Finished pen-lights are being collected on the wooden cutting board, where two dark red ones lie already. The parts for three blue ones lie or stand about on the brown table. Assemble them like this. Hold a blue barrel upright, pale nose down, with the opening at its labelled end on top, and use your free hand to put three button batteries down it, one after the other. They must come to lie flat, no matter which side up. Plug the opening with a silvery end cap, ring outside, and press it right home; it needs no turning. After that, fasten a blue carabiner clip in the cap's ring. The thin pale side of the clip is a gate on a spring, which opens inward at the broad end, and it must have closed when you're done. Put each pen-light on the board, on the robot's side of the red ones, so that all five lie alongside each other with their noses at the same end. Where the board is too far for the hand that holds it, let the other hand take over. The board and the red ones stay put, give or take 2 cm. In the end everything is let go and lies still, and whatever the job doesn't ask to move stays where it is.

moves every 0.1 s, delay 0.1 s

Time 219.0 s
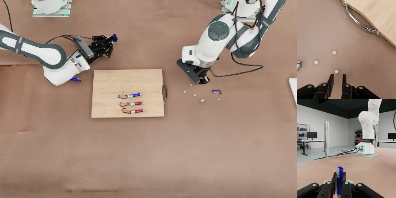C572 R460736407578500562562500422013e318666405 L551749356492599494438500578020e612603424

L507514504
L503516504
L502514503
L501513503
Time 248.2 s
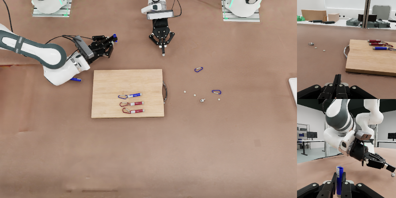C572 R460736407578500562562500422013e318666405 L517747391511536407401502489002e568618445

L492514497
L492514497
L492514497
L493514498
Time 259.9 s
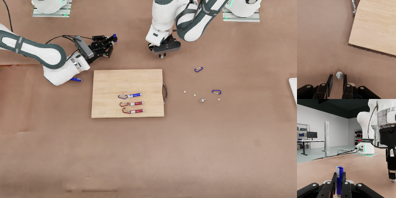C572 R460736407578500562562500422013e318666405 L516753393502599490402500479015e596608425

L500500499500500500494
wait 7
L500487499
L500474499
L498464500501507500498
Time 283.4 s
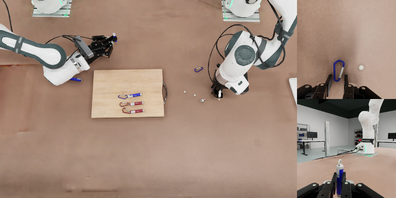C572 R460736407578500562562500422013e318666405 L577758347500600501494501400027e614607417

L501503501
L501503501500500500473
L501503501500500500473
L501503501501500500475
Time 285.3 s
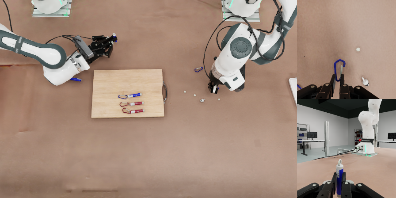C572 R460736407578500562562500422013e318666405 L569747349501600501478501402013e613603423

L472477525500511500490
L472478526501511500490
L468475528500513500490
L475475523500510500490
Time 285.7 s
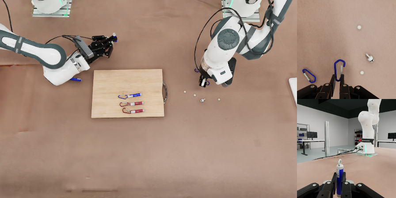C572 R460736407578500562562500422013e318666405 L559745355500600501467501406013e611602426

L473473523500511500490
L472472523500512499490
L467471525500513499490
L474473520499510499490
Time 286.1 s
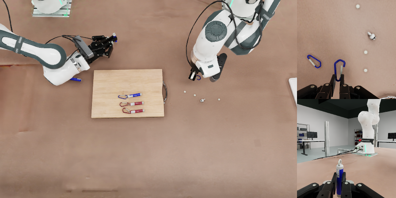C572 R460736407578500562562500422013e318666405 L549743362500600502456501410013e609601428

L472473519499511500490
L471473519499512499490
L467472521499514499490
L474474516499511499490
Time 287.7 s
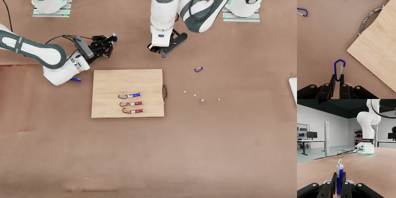C572 R460736407578500562562500422013e318666405 L512730385500600501422500437013e600601434

L465484513500512499490
L464483514499513499490
L459482516499514499490
L467483513499511499490
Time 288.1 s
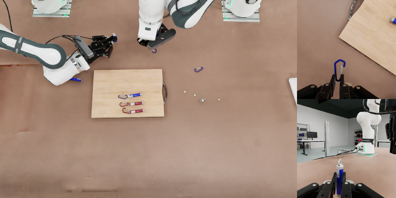C572 R460736407578500562562500422013e318666405 L501728391500600501414500449013e595603433

L465483514500512499490
L463483514500513499490
L459481515500515500490
L466483512500512500490
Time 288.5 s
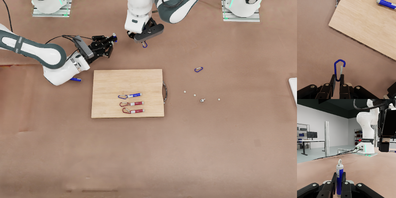C572 R460736407578500562562500422013e318666405 L492726396500600501409500458013e592606433

L464485513500512500490
L462487514499513499490
L457488517499514499490
L464488514500511500490
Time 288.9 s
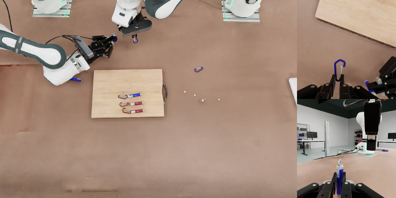C572 R460736407578500562562500422013e318666405 L481724402500600500404500470013e586609431

L464491514500511500490
L467493510500511500490
L469493509499511500490
L470492508500510500490
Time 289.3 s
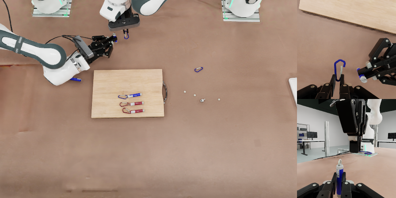C572 R460736407578500562562500422013e318666405 L473725408500600500402500480013e581614431

L473491507500508500490
L479489504500507500490
L484491500499505500490
L489493498499503500490
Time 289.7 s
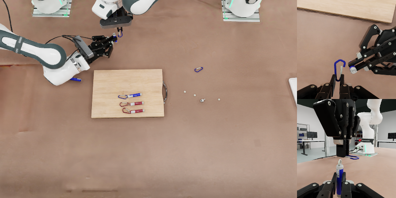C572 R460736407578500562562500422013e318666405 L466727411500600501401500488013e576619430

L492494497
L494495497
L494493497
L494492496
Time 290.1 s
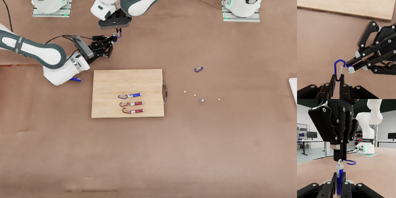C572 R460736407578500562562500422013e318666405 L465730412501600501401501489013e574621429

L493492496
L493490495
L493489495
L492487495
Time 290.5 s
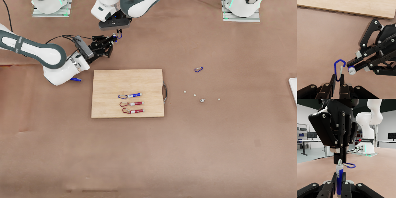C572 R460736407578500562562500422013e318666405 L465731412501600502401501490013e574621429

L492487495
L492486495
L492486494
L494488495
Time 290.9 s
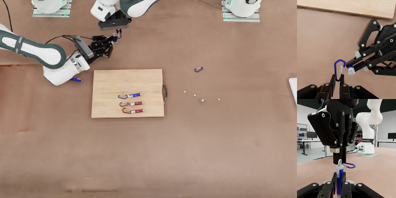C572 R460736407578500562562500422013e318666405 L464731412501600501401501490013e574621429

L497491498
L501495500
L503498501
L503499502
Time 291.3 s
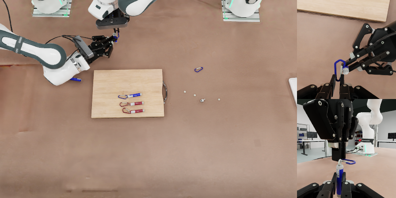C572 R460736407578500562562500422013e318666405 L462728411499600500400499490013e573621429

L503499501
L502499501
L501499501
hold
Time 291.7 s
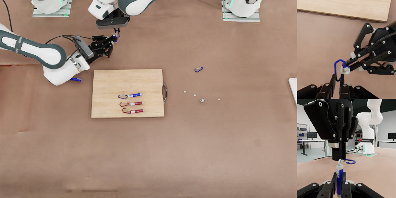C572 R460736407578500562562500422013e318666405 L463728411500600500400500490013e573621429

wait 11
L500500501
L499500502
L498501503
L496501504
L497501503
L497502503
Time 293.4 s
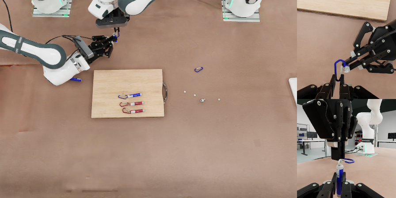C572 R460736407578500562562500422013e318666405 L463728412500600500400500491013e573621429

L497502502
L497502501
L497502501
L497502501
L497502501
L497502501
L498502500
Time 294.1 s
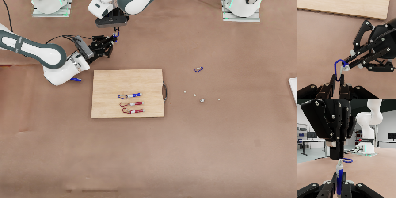C572 R460736407578500562562500422013e318666405 L462728412500600500400500491013e573621430

L498502499
L498502498
L498502498
L498502498
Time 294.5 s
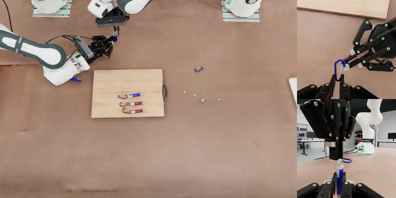C572 R460736407578500562562500422013e318666405 L462728413500600500400500491013e573621430

L498502499
hold
hold
hold
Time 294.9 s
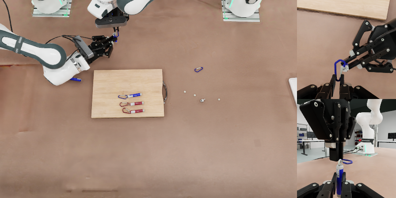C572 R460736407578500562562500422013e318666405 L462729412500600500400500490013e573622430

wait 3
L499499502
L498499503
L498499505
L497499506
L496499506
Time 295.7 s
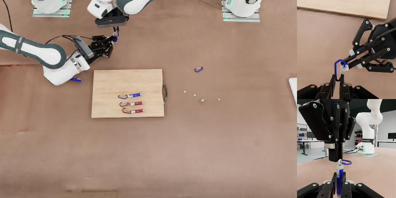C572 R460736407578500562562500422013e318666405 L462729413500600500400500490013e573622430

L496499507
L496499506
L496499507
L497499506
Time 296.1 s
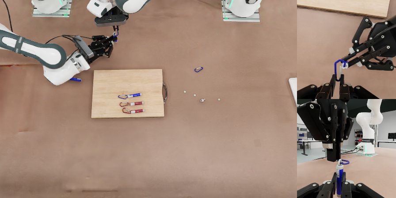C572 R460736408578500562562500422013e318666405 L461729414501600500400501490013e572622430

L497499505
L498499503
hold
hold
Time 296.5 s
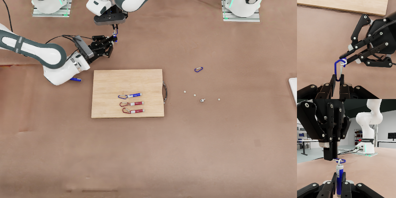C572 R460736408578500562562500422013e318666405 L461728415500600500400500490013e572622431

hold
L500503500
L500505500
L500508500
L500511500
L500510500
L499511500
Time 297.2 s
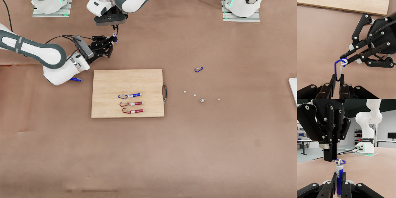C572 R460737407579500562562500421013e318666405 L461729415501600500400501490013e572622431

R500498501 L500513500
R500498501 L500513500
R500498501 L500513500
R501497502 L500512501
R501497502 L500512501
R501497502 L500512501
R501497502 L500512501
R501497502 L500512501
R501497502 L500512501
R501497502501499499521 L500506501
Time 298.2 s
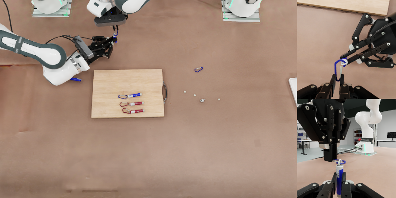C572 R460737407579500562562501421013e318666405 L461730415501600500401501490013e572623431

R501497502501499499521 L500500501
R501497502501499500521
R501501499500501501512
R488506488 L500496501
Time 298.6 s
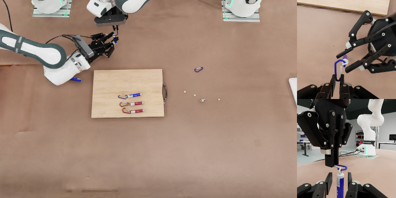C572 R460734408577498563563500423034e318666405 L461730415501600500401501490013e571623431

R477506480 L500492501
R467506471498503504500 L502491496502505501490
R459506466497504506500 L505490493504509501490
R461508470494506510500 L510490487507517500490
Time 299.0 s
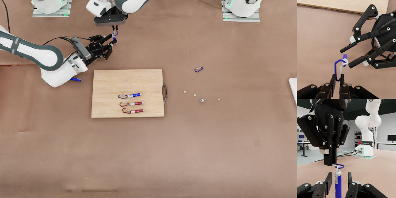C572 R457734403579498561561500421034e316665406 L460729414500600500400500491013e572623430

R466509478491506513500 L515490482511522499490
R472509486489506516500 L516490481514525499490
R478509491488507518500 L514491482516526499490
R480511493488507520500 L512494484516526499490
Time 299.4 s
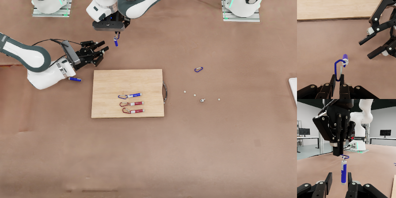C572 R450734395583506555555500417034e311659411 L465727407503600505401502510013e574623427

R479512493488508521500 L509495486517526498490
R477512492489508521500 L508496486514527499490
R475512491490509520500 L508496484511528500490
R475511490490509520500 L508496482509529501490
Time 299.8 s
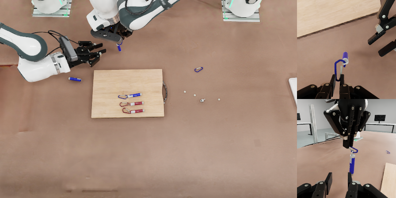C572 R447734392585521548549500413034e310650415 L469726400509599513405504532013e574627422

R475511488491510520500 L511495479506529501490
R475510487491510520500 L513495476505530501490
R475510487492510520500 L513496475504530501490
R475510486492510520500 L514497474503530501490
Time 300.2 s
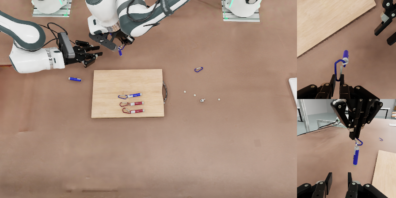C572 R443735388584539538541500409034e311638420 L473725392513598514419502559013e573631419

R475510486492510520500 L514497474503530501490
R474509485493511521500 L514497474503530501490
R474509485493511521500 L514497474503530501490
R473509485493510521500 L514497474504530501490
